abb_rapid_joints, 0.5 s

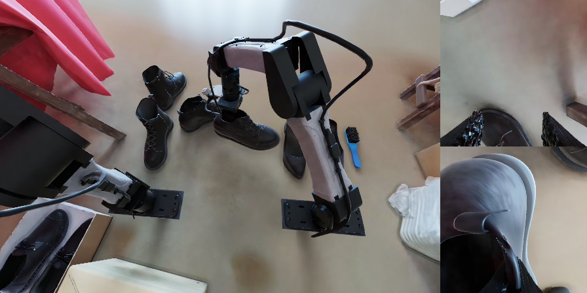R joints 37 141 113 -67 0 -35, 357 15 140, -8 -6 -100, 94 -33 -6, 5. L joints 64 79 48 -53 -5 -78, 88 469 222, -4 13 -99, 62 78 8, 46. Camera -78 -1 719, 44 8 -89, 9 -100 -4
T_ROB_R: MoveAbsJ [36.6,140.7,112.5,-67.2,-0.1,-34.6], vmax, fine, tool0;
T_ROB_R: g_MoveTo 5.4;
T_ROB_L: MoveAbsJ [64.4,78.7,48.2,-53.2,-5.2,-78.1], vmax, fine, tool0;
T_ROB_L: g_MoveTo 45.7;

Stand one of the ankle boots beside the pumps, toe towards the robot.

T_ROB_R: MoveAbsJ [34.3,133.9,105.5,-65.0,-4.1,-23.9], vmax, fine, tool0;
T_ROB_R: g_MoveTo 0.2;
T_ROB_L: MoveAbsJ [47.2,77.4,48.6,-59.1,-5.8,-91.7], vmax, fine, tool0;
T_ROB_L: g_MoveTo 45.3;
